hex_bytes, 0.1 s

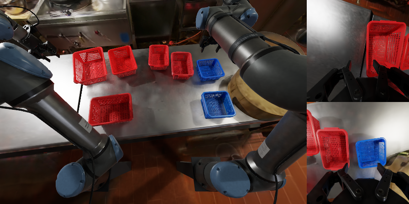R 349 561 624, 0 100 -1, 100 0 -3, 88. L -654 571 591, 21 98 7, 93 -22 30, 66. Camera 768, -1 90 43, 100 1 0

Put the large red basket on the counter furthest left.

8008008008008008000007FE820829800800800010
